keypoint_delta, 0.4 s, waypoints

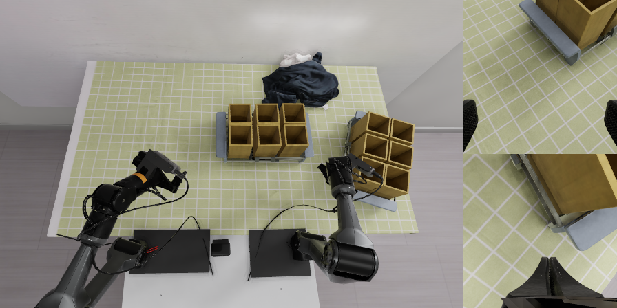R 414 864 212, 37 93 2, 64 -24 -73, 0. L -160 733 232, 40 71 58, 82 1 -57, 99. Camera 982, 4 94 35, 100 -4 0

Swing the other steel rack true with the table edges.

R513517495500501495501501496 L500498501503502495496502501
